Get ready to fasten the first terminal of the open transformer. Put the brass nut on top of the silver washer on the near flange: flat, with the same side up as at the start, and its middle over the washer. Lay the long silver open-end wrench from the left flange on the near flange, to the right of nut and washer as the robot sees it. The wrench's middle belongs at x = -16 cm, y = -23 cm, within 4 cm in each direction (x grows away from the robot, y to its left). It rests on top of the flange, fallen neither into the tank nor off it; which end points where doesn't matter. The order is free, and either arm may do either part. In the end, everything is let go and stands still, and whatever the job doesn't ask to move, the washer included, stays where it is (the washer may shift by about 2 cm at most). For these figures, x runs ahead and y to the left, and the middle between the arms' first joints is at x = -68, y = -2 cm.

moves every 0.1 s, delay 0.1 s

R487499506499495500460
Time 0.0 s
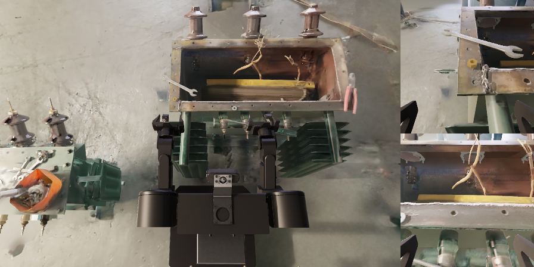C572 R570776363497535594600501503099e583788247 L460776363502536593600499498099e447788247

R473499511498491500460
R465497516498488499460
R464496519498488499480
R465498518498488499495
R477500512498492500500
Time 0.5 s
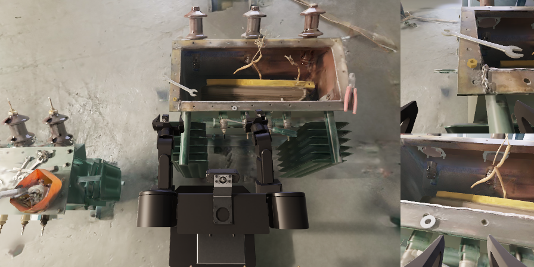C572 R557775368482539591598501519044e583788255 L460776363502536593600499498099e447788247

R477500512498492499500
R470500514497490499500
R463498518497488499500
R475497514499492500500
R475500512499492500500
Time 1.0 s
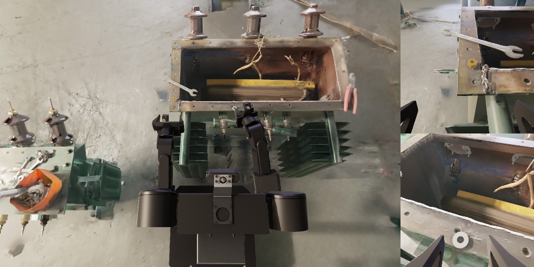C572 R543774374468542585594501534044e583787267 L460776363502536593600499498099e447788247

R469502512497489499500
R463499517497488498500
R475496514499492499500
R475499512498492499500
R470503513497490498500
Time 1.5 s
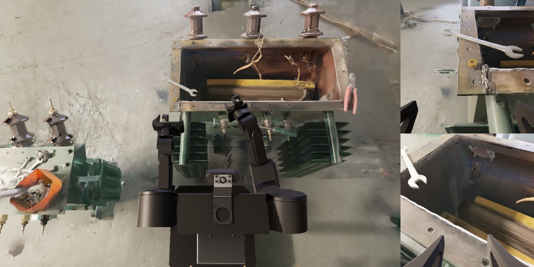C572 R530774380456545578587501549044e581784278 L460776363502536593600499498099e447788247

R463499518497488499500
R474497513498492499500
R476501512498493498500
R470503512498490498500
R463500516497488498500
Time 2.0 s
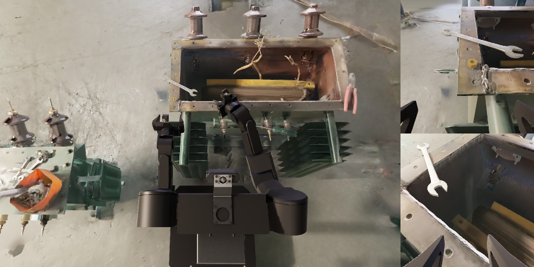C572 R516774385445549568578501563044e578780290 L460776363502536593600499498099e447788247

R475497513498492499500
R477500513498492498500
R471503512498490497500e497480530
R464500517498489497500e493474537
R475497513499492498500
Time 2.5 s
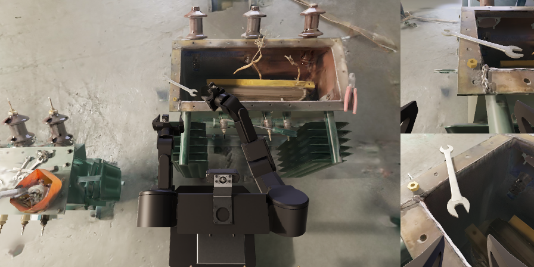C572 R501773391436553555566501576044e574773303 L460776363502536593600499498099e447788247

R476502512498492498500
R474505511498490497500
R473505513497491497500
R477498512499493498500
R486502508498496498500
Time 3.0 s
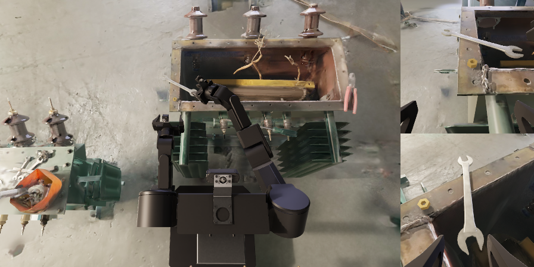C572 R488772397429556544553500585044e569763316 L460776363502536593600499498099e447788247

R490508505498498499500e499486513
R491508505e501487511
R495508506500499497500
R499506508
R496505506500499498500
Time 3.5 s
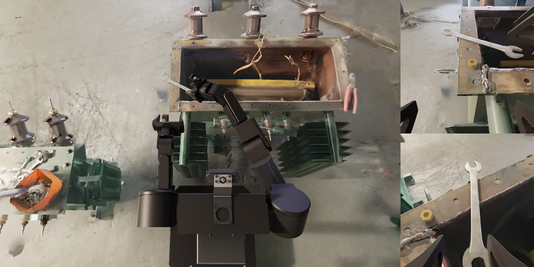C572 R482774398428556540549501587044e567757321 L460776363502536593600499498099e447788247

R494504504
R492502504
R493502503
R496502503e501491507
R499501502e503492506
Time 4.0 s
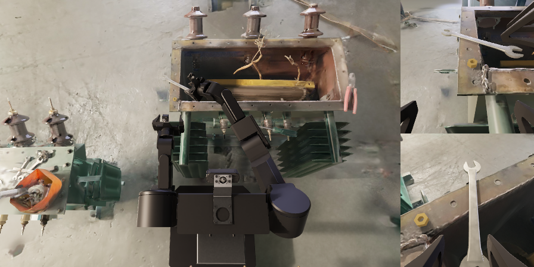C572 R480776400428557540549501587044e565755323 L460776363502536593600499498099e447788247

R503500503
R507500505
R507500505
R506500504
R506500504
R506500504
R506500504
R506500504
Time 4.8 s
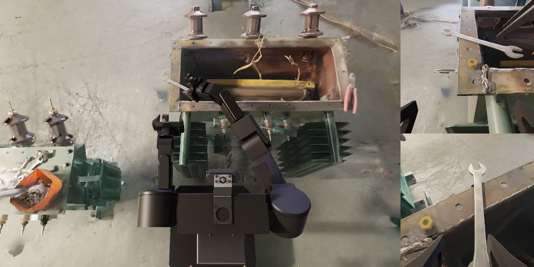C572 R478776399427557539548501588044e565753324 L460776363502536593600499498099e447788247

R505499504
R502499502
hold
hold
hold
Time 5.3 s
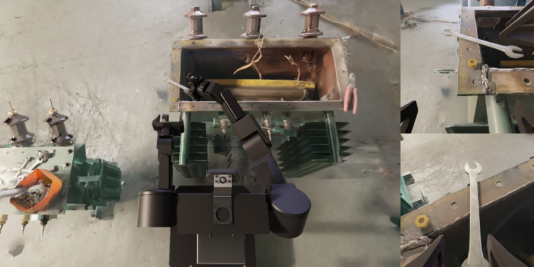C572 R479776400428557539548500588044e566753324 L460776363502536593600499498099e447788247

R497507507
R493513513
R490518514
R484516507498500499500
R485515503
R489513503
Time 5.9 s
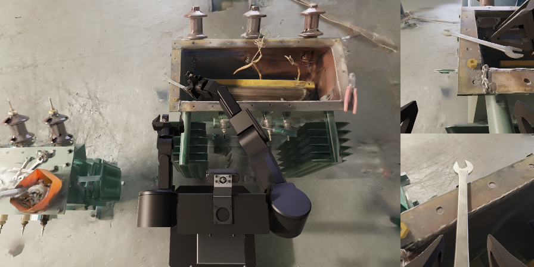C572 R477781406429557541550500587044e561747328 L460776363502536593600499498099e447788247

R492510503
R492507502
R490506500
R490506499
R490506499
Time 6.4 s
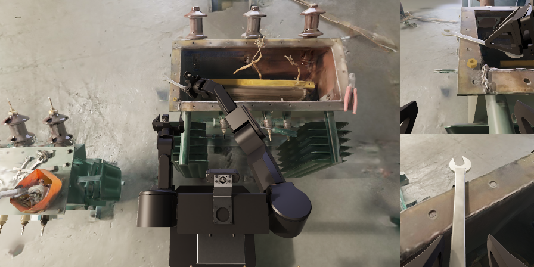C572 R475785409429557541550500586044e557743330 L460776363502536593600499498099e447788247

R490505499
R492503498
R494501497
R495500497
R495500497
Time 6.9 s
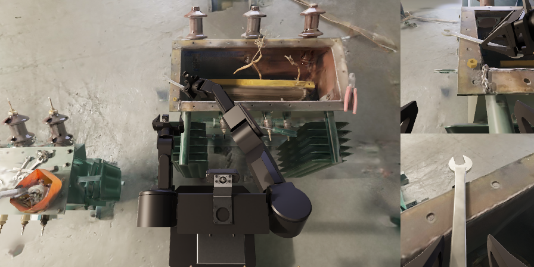C572 R474786409429558541550500586044e554740331 L460776363502536593600499498099e447788247

R495500497
R495500497
R495499498
R496500498
R496500498
R495500498
R495500498
R495500497
R495500497
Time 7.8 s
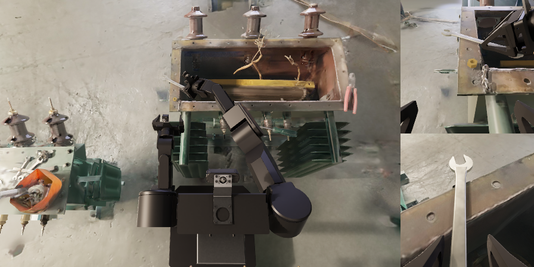C572 R473787409429558541550500587044e554740332 L460776363502536593600499498099e447788247

R495499497
R495500497
R495499497
R495500497
R495499497
R495500497
R495499497
R495499497
R495499497
R495500497
R495500497
R496500497
R495500497
R496500497
R496501497
R494500495500500501492
R492500493500500501492
R492497494
R495502494
R497505495
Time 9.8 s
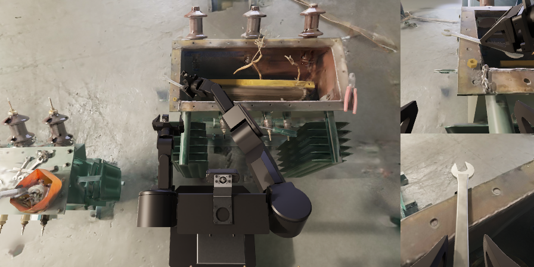C572 R472784409429557541550499587036e554740331 L460776363502536593600499498099e447788247

R497505495
R498503496
R498502497
R498502498
R498502498
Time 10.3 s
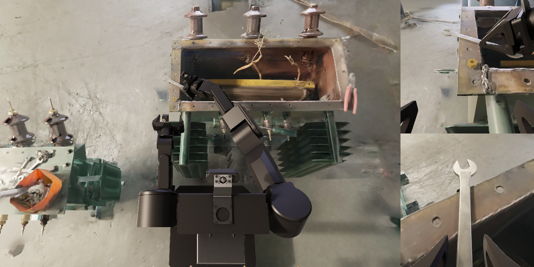C572 R472786408429558541550500587036e554741331 L460776363502536593600499498099e447788247

R499502498
R498502498
R499502498
R499502498
R499502498
R499502498
R499502498
R499502498
R498502498
R498502498
R499502498
R499502498
R499502498
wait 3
R499500500500500500464
R500500500500500500464
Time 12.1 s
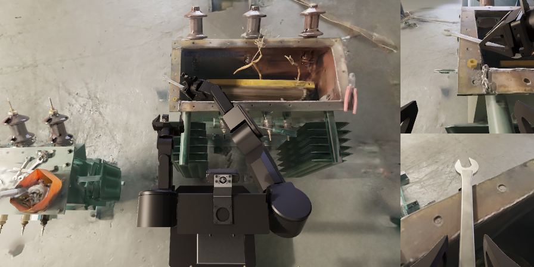C572 R472786408429557541550500587028e554741331 L460776363502536593600499498099e447788247

R500500500500500500479
R500500500500500500483
R500500500500500500483
R500500500500500500483
R500491500
R500481500
R516469497501497501490
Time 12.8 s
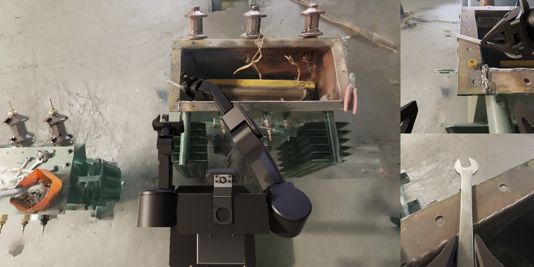C572 R471785407430559540549500587018e555742330 L460776363502536593600499498099e447788247

R534460496502495502490
R547470500503496502490
R545485500503497501490
R537494494502496501490
R521495495501497501490
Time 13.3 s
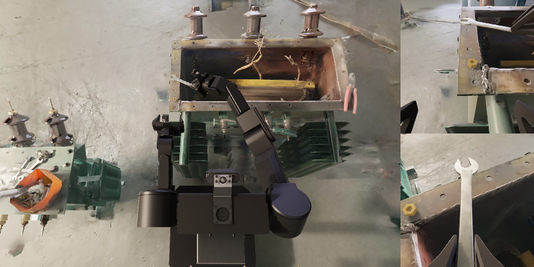C572 R486776404426559534542501591018e570747328 L460776363502536593600499498099e447788247

R525494497502498501490e524499498
R532492496502496501490e529498497
R543497495503495498490
R530500500
R527498498500498500490
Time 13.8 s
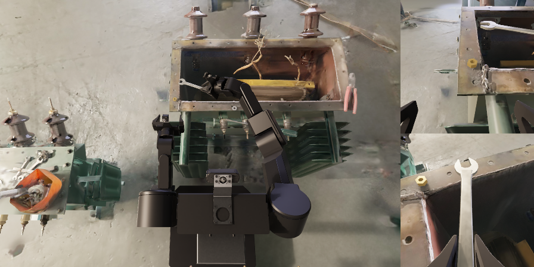C572 R500776400424558529536500593018e582749325 L460776363502536593600499498099e447788247

R528494493501495501490
R539494495502497501490
R534498500
R530499498500499499490
R528495493500495500490
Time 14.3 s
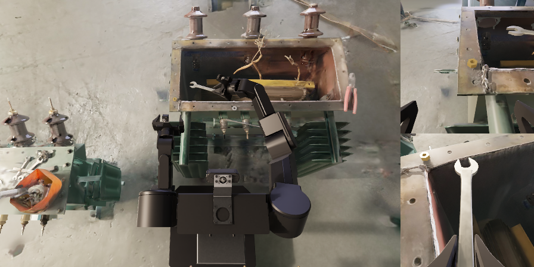C572 R514776396422558524530501595018e592749322 L460776363502536593600499498099e447788247

R537494495501496501490
R534496502
R532496501501500499490
R530495495501496501490
R539496495501496500490
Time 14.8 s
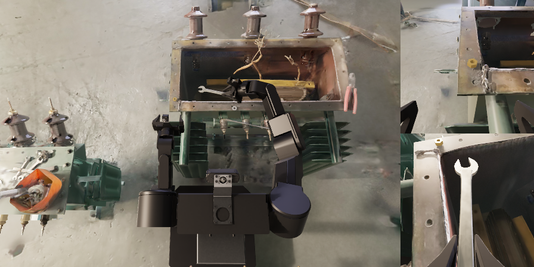C572 R525776392420558517521501598018e600747320 L460776363502536593600499498099e447788247

R534498502
R533499502500500500490
R532496496500497501490
R542496498500498499490
R536494504
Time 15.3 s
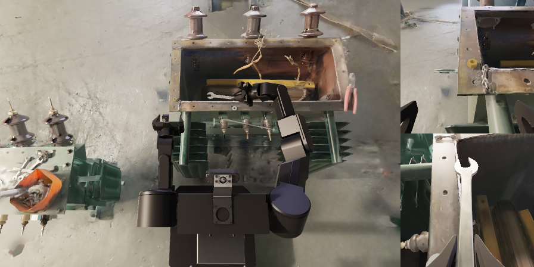C572 R538777386418557510513502599018e608745317 L460776363502536593600499498099e447788247

R533493506501501499490
R532489501502497500490
R541490501502498500490e519476501
R536490506e519476501
R537494502501499497490
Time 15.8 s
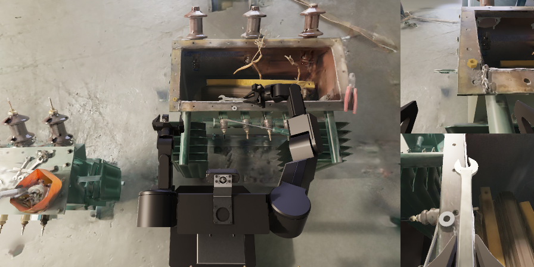C572 R553777384418556506508501600018e614740316 L460776363502536593600499498099e447788247

R533494497501496500490
R535490501500498502490
R525486505e514472503
R527496504502500497490
R522507501
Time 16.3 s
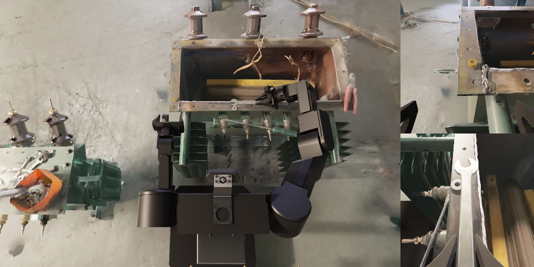C572 R567778381418557501502501600018e620731316 L460776363502536593600499498099e447788247

R518511497500498498490
R519507501501499497490e504476507
R517500503e503476507
R520499504501500497490
R516498504
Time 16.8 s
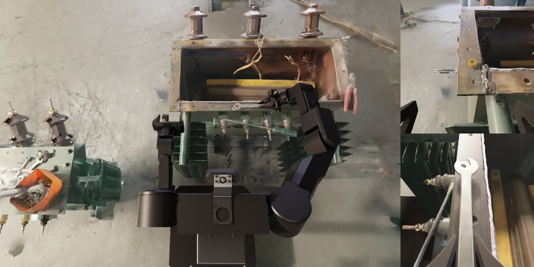C572 R571784379417556498498501600018e621724318 L460776363502536593600499498099e447788247

R511500505
R507498506
R507501506
R507503505
R506503505
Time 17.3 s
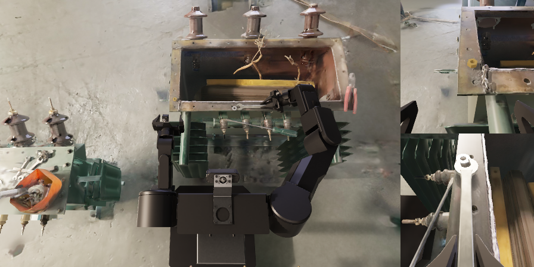C572 R574786379417556498498501600018e621723319 L460776363502536593600499498099e447788247

R505503504e497491505
R505502503e498492505
R508502501499501497490
R508501502500501497490
R508501503500501497490
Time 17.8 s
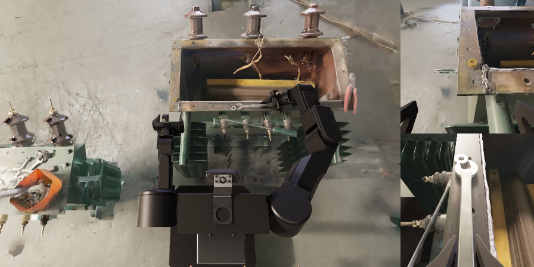C572 R573786380416555499498500600018e620722320 L460776363502536593600499498099e447788247

R508501503500501497490
R508502502500501497490
R508501502500501497490
R508501502
R508501503
R508501503
R508501502500501497490
R508501502500501497490
R507501502
R507501503
R508498503
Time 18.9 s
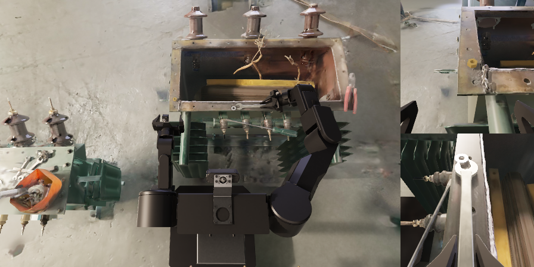C572 R573786380417555498498500600018e620722320 L460776363502536593600499498099e447788247

R509494503
R509495504
R508496504
R507499504
R507501504
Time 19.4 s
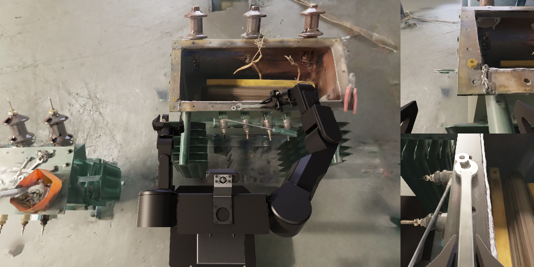C572 R573786379417556498498501600018e620721320 L460776363502536593600499498099e447788247

R508501504
R508500504e500491503
R508500504e500491503
R510500503500502497490
R509500503500502498490
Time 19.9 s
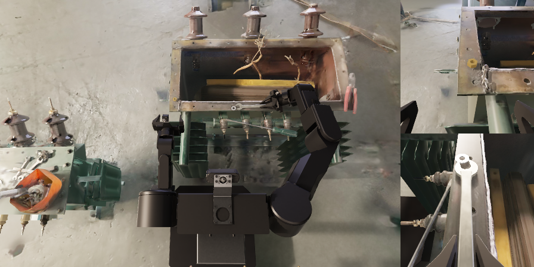C572 R573786380417555498498501600018e620720321 L460776363502536593600499498099e447788247

R509499503
R509499503
R509500503
R509500503
R509500503
R509500503500502498490
R509500503
R508500503
R508499503
R508499503
R509499504
R509499504
R509500503
R509500503500502497490
R508499503
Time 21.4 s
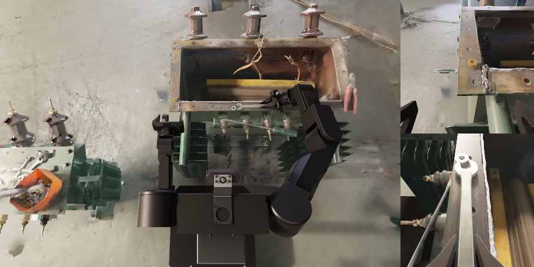C572 R573786380417555498498501600018e620720321 L460776363502536593600499498099e447788247

R508499503
R508499503
R508498503
R509494503 L501500505496502500460
R509490503 L501499509493504500460
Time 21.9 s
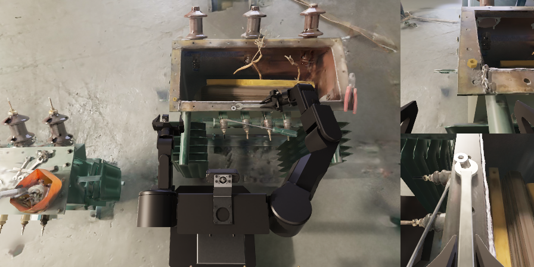C572 R573786380417556498498501600018e620720321 L460777363502538593600499498092e446788248

R511490503 L499493518491507501460
R512490505 L496493522488508503480
R509494505 L494494525488507504495
R507496505 L498496524488508504500
R506498505e497490505 L499499523487508504500
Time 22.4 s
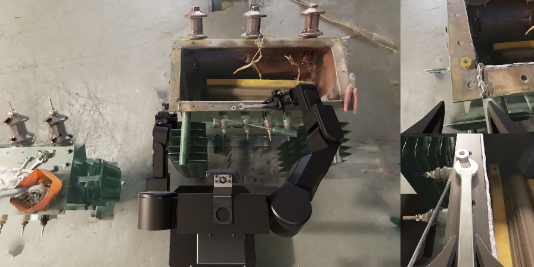C572 R576785379418557498498502600018e620719320 L461775370513557581599498485043e440785263

R505499506e496491506 L498499523487508504500
R507499504 L498500522487508505500
R505500504 L497502520488507505500
R504500504 L497502515492504503500
R504500503 L496505512496501502500e485488514
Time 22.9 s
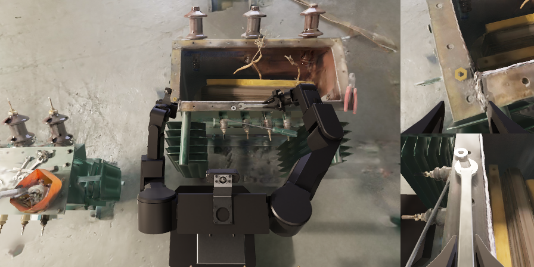C572 R576786380417556499499501600018e620717321 L462775379520574565596499472043e434779281

R504500503 L499507508e485490508
R503500503 L496508507498501503500
R503500503 L498505508
R504500503e497493504 L499503509
R503500503e497493504 L499504509
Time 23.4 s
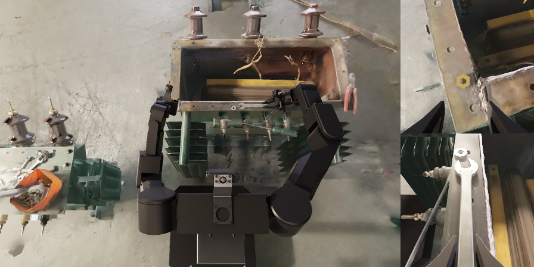C572 R576786380417556499499501600018e620717322 L462778382520576562596499471043e430776285

R505500502 L499503507e490492508
R504500502 L500502504e490493506
R504500502 L496500502499501503500
R504500502 L495499503
R504500502 L496499503
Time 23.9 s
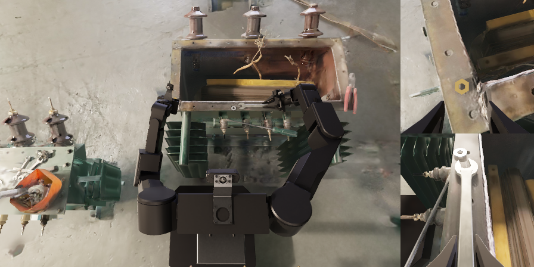C572 R576786380417556499499501600018e619716322 L463779384520576562595499470043e429774286

R504500502 L496500502
R504500502 L496500502
R503500502 L496500502
R502500502 L496500502
L496500502
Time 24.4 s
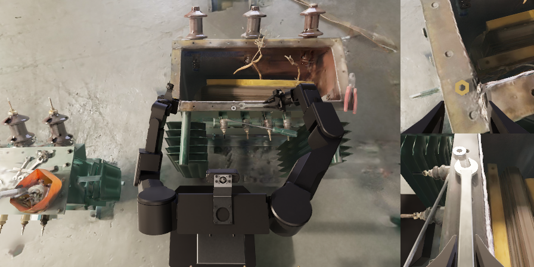C572 R577786380418557499499501600018e619716322 L463778384520576562595499470043e429774287

L496500502
L497499501
hold
hold
hold
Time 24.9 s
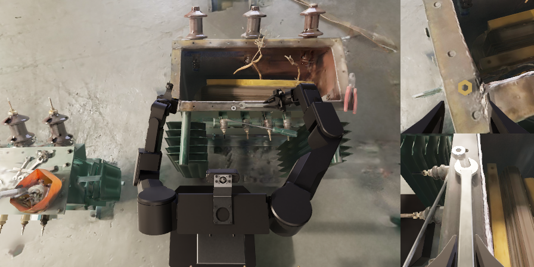C572 R577786381418557499500501600018e619716322 L462779385519577561595500470043e428774287

R499496500 L501504505
R499493500 L501509509
R497492499 L502513510
R495492499 L503514508
R495494498 L505513507
R495494498 L506509506
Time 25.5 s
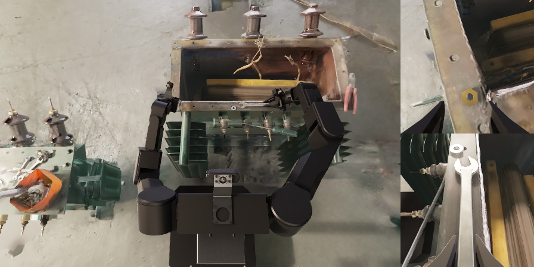C572 R577786381420559500500501600018e619715322 L462783388519577562596500471043e428773289

R495496498500499503490 L506507505e499497504
R495497498500499503490 L508506505e500498504
R495499498 L507507504
R495498498 L502505502
R495499498e499496502 L503503501
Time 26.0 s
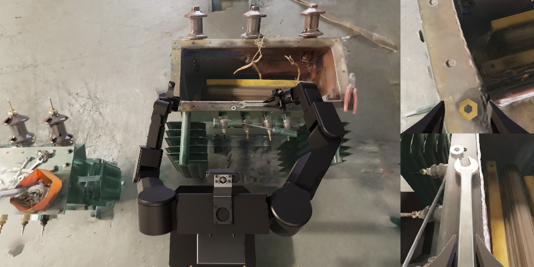C572 R577785381419559500500501600018e619715322 L463786391519577561596500470043e428772290

R495500499e498496503 L503501500
R499500498 L503501500
R496500499 L503500500
R496500499 L503500500
R496499499 L503500500
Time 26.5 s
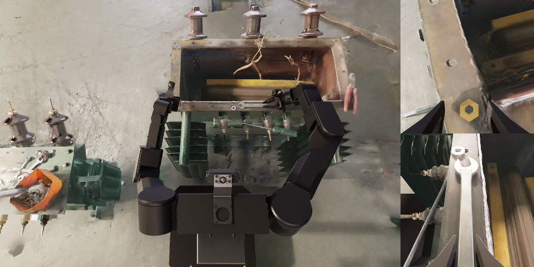C572 R577786380418558500500501600018e619714323 L463786391519577561596500471043e428772290

R496499499 L503501500
R496499499 L503501500
R496499499 L503501500
R496499499 L503500500
R496499499 L503501500
R496499499 L502500500
R496500499 L502501500
R497500500 L503501500
R497500499 L503501500
R497500499 L502500500
R498500499 L502500500
R498500499 L502500500
R498500499 L503500500
R498500499 L503500500
R498500499
R498500499500500501527 L502500500500500500460
R498500499500500501527 L504500500500500500460
